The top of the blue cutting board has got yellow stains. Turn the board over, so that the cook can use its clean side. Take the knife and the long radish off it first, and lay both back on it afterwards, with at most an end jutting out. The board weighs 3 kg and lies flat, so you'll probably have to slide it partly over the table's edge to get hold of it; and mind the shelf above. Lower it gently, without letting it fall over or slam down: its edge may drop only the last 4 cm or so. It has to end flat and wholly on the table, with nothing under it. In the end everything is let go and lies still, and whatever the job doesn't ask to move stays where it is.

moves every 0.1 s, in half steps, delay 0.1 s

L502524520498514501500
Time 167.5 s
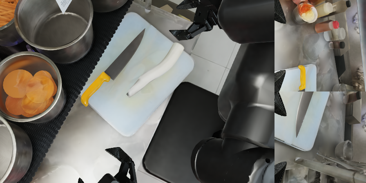C574 R527722381422558524530500595095e652651338 L467691257438558553566502575095e588651206

L504546539496530499500
L507544534497524497500e458476442
L507544534497524497500e450478443
L511554540495532497500
L508544531497524497500
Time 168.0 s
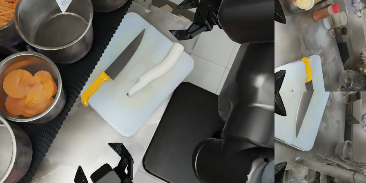C574 R527722381422558524530500595095e652651338 L468700264450560563580504560095e579648196

L505542534497524499500
L504548543497532499500
L502538533497524499500
L499538536496526499500
L501546548496534499500
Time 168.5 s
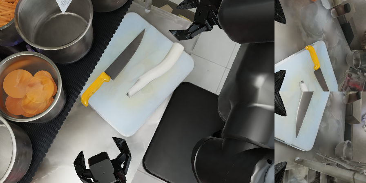C574 R527722381422558524530500595095e652651338 L469710273467562571592504540095e564650189

L499532534498524501500
L495530535497524499500
L497538549496532499500
L488540559494538502492
L489538563496540499492
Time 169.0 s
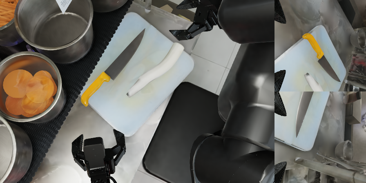C574 R527722381422558524530500595095e652651338 L469720284487565575599504514095e544653188

L483534563496540499489
L479530564494540502492
L478524566494540502491
L475520570496540501493
L471518571498538501490
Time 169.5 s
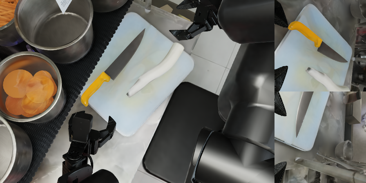C574 R527722381422558524530500595095e652651338 L467729299514569571597503478081e519659197

L471516573498538501492
L472514568496534501490
L473510559496528501493
L480508549498524501495
L487504530500514500500
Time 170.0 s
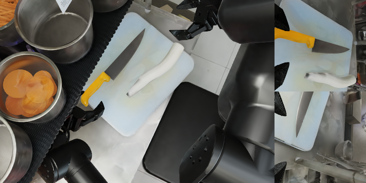C574 R527722381422558524530500595095e652651338 L462733313535571561586501449069e502666217

L490504522500510500493
L492508520498512501494
L494506525498512501495
L494504521500510500500
L495504516500508500500
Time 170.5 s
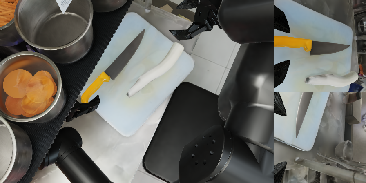C574 R527722381422558524530500595095e652651338 L460735319541571556580500441063e496667228

L496504512498506501500
L498502513500506500500
L498502513500506500500
L497504511498506501500
L497502509
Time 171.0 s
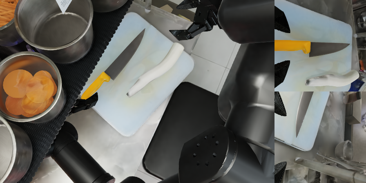C574 R527722381422558524530500595095e652651338 L459736321544572554577500436063e494666233

L500502506
hold
hold
hold
L513516513
L519528519
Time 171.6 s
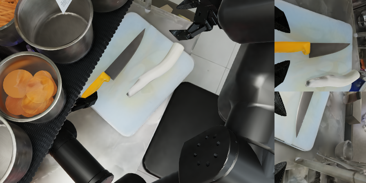C574 R527722381422558524530500595095e652651338 L458736322544572553577500436063e493666235

L523530520
L514518510499498498500
L511514509
L509514510
L512516511
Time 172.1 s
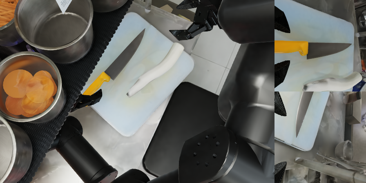C574 R527722381422558524530500595095e652651338 L462741326544572553577500436063e494668237

L509514508
L508510506
L508508506
L508510506500498500500
L506510506
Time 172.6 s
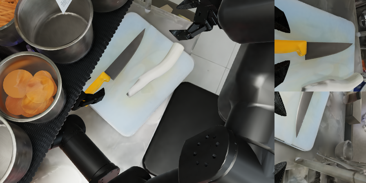C574 R527722381422558524530500595095e652651338 L464744328544572553577500436063e495669239

L508508506
L504504505500500500460
L503504501500500500460
L500502500500500500460
L500500500500500500464
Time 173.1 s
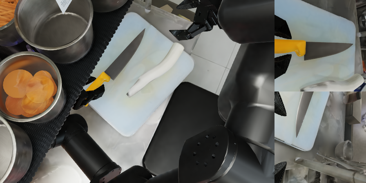C574 R527722381422558524530500595095e652651338 L465745329544572554577500437033e496670239

L502502499500500500471
L502502499500500500471
L502500499500500500471
hold
hold
hold
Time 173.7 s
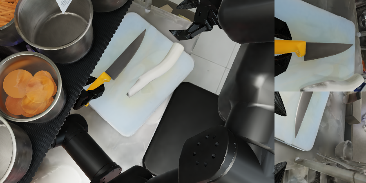C574 R527722381422558524530500595095e652651338 L465745329544572554577500437030e497670238

hold
L499464479500494500490
L500426462500488500490
L497434446503478501490
L502464442503470501490
L507492432500464500490
L506494437500464500490
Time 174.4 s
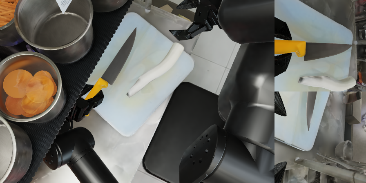C574 R527722381422558524530500595095e652651338 L464735318533572561588500453029e504668220

L506498437500464500490
L506498437502464499490
L508498434502464499490
L506498435499464498490
L506498437499466498490
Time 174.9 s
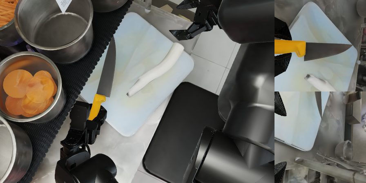C574 R527722381422558524530500595095e652651338 L465735302511572569599500484029e520665203

L505496437500464500490
L506498435500464500490
L506498437502464499490
L504500435502464499490
L504500435500462500490
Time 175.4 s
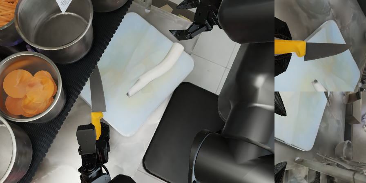C574 R527722381422558524530500595095e652651338 L465735286489572568599500516029e538661194

L506500435500462500490
L506498435502464499490
L504502429502462499490
L501504426500462500490
L503510427500464500490
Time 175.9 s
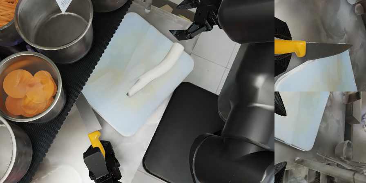C574 R527722381422558524530500595095e652651338 L466736269467572561588500548029e558659194

L501510428501468502490
L499508448503476501490
L499522458500482500490
L496530468501486502490
L499532471500488500490
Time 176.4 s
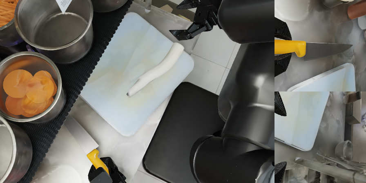C574 R527722381422558524530500595095e652651338 L466741254454572552575500566029e570658198

L501522483502492499490
L497518497
L494518502
L495518504
L495514504
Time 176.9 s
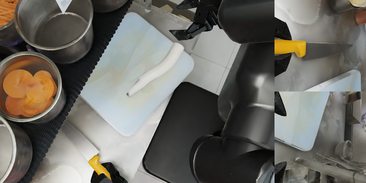C574 R527722381422558524530500595095e652651338 L467747251452573550572500570029e571659200

L495510504
L495508504
L495506504
L496506506
L496506506
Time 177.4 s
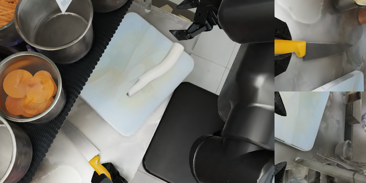C574 R527722381422558524530500595095e652651338 L467751251452573550572500570029e570661201

L495504504
L497500503
Le496496493
Le496496493
hold
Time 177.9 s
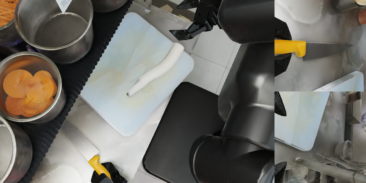C574 R527722381422558524530500595095e652651338 L466751251452572550572500570029e570661201

hold
hold
L498500501500498500533
L498500501500498500533
L499500503500500500530
L499498503500500500514
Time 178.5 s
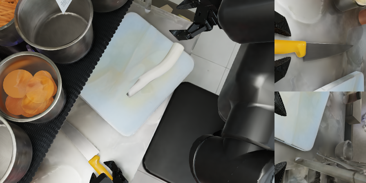C574 R527722381422558524530500595095e652651338 L466751251452572550571500570053e570661200

hold
hold
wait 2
L518474479
L535446461
L551436468498510501500
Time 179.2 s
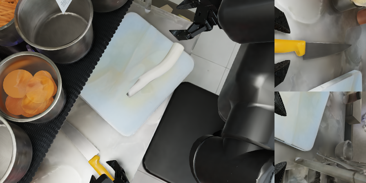C574 R527722381422558524530500595095e652651338 L468748250452572550572500570061e571658199

L556438492498520501500
L549456526498528501500
L538474551498534501500
L521488539498524501500
L520490542498524501500
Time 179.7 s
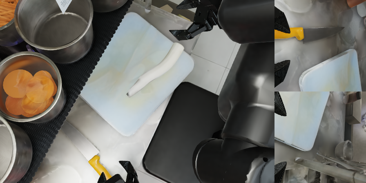C574 R527722381422558524530500595095e652651338 L478736253462572558584501554061e575647193

L529488556497532499500
L521488544500524500500
L519488544500522500500
L527488556498530501500
L517488545500524500500
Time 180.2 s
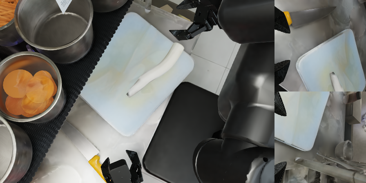C574 R527722381422558524530500595095e652651338 L484734264476573564594501535061e568646188

L518490542500524500500
L526490554498530501500
L518490542498524501500
L519490544500524500500
L525490555498532501500
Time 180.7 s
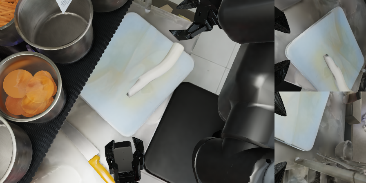C574 R527722381422558524530500595095e652651338 L489731276490574567599501513061e557647185

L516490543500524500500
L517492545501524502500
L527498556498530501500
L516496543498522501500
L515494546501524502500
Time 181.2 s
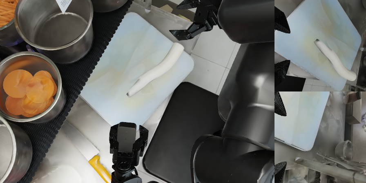C574 R527722381422558524530500595095e652651338 L495730288506574567599501490061e543649185

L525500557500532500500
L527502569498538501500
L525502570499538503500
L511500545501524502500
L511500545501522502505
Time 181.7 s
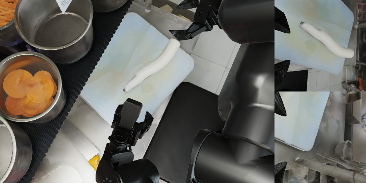C574 R527722381422558524530500595095e652651338 L501730302524575562593501463061e527656192

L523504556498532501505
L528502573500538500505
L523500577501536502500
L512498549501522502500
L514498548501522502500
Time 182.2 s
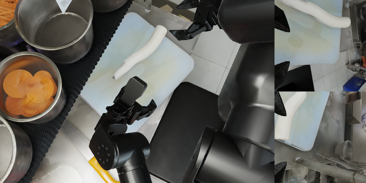C574 R527722381422558524530500595095e652651338 L507731315539576552580500439066e517666205

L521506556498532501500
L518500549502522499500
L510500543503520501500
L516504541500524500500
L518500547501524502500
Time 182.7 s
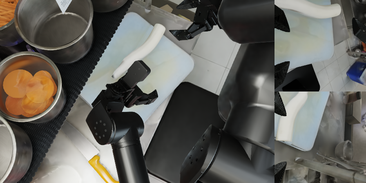C574 R527722381422558524530500595095e652651338 L512732325549576542565500424066e511671217

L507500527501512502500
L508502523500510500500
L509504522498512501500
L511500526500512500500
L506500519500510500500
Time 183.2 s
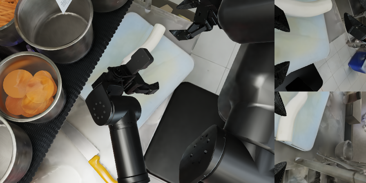C574 R527722381422558524530500595095e652651338 L514732332554576536555500417066e507674227

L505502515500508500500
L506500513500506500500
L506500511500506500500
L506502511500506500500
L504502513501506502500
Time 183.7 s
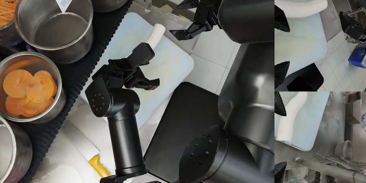C574 R527722381422558524530500595095e652651338 L516732335556576532550500414066e505674232

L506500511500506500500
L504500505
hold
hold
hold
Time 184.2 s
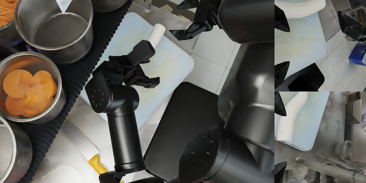C574 R527722381422558524530500595095e652651338 L516732336557576531548500412066e504674235

hold
L481500525504498499506
L461500547506496500506
L446498558508494499505
L462498538506496500500
L461500536506494500500
L457502548508494497500
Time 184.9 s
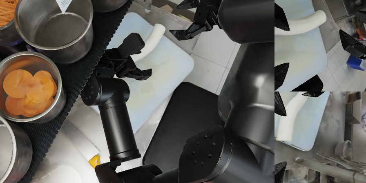C574 R527722381422558524530500595095e652651338 L509732346557574536550504413072e502674243

L446500558508492497500
L463500535504496499500
L494516527
L513530527502498499500
L521534527
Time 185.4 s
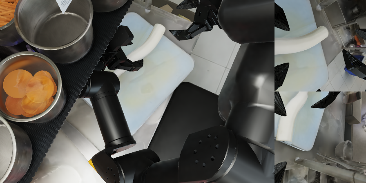C574 R527722381422558524530500595095e652651338 L502734356556572541553507415072e500674251

L513522513
L513518508
L511518509e493496504
L516518510e493494504
L508516504
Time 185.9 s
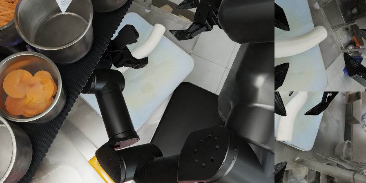C574 R527722381422558524530500595095e652651338 L506740360557571542553507416072e502674255

L505514503
L508510506
L508508506
L506508504
L506510504e492494501
